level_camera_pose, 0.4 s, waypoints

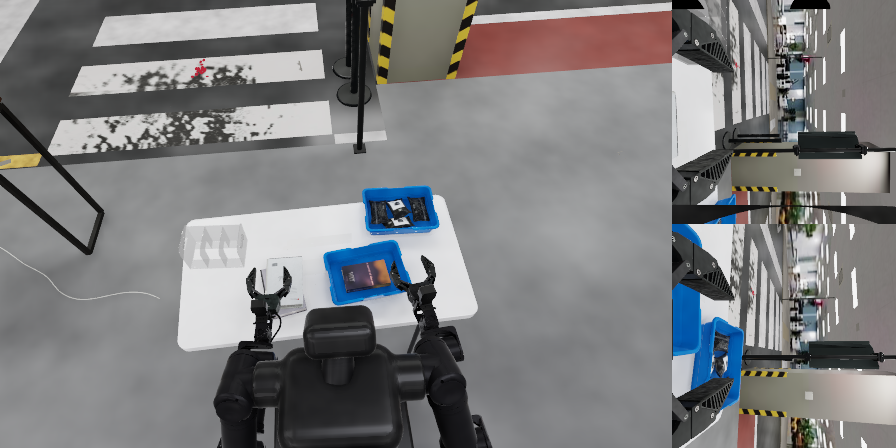R 234 1190 635, -21 6 98, 98 0 21, 100. L -262 1198 611, -4 -3 100, 100 2 5, 100. Camera 1443, -2 84 55, 100 2 0
R558797409479506598598500521100 L434799403496497600600502505100

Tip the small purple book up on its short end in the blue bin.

R557803411462521590590486541076 L445805404507508599598520492076
